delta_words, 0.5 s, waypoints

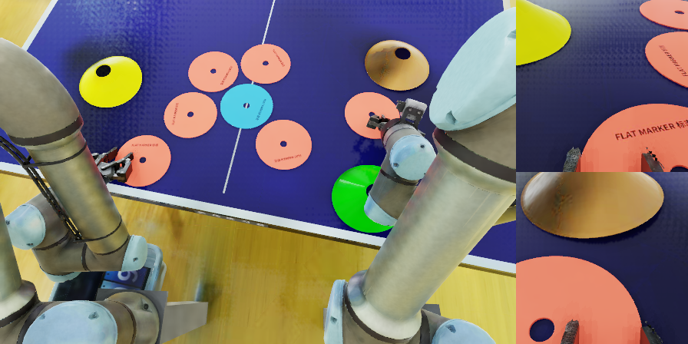R 348 742 443, 24 69 68, 93 3 -36, 45. L -383 746 353, 24 58 78, 96 -4 -27, 45. Camera 756, -2 93 37, 100 2 0

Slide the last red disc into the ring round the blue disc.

R left 29 down 3 away 18 ccw 1 close 1 L right 33 down 1 near 7 cw 7 open 1
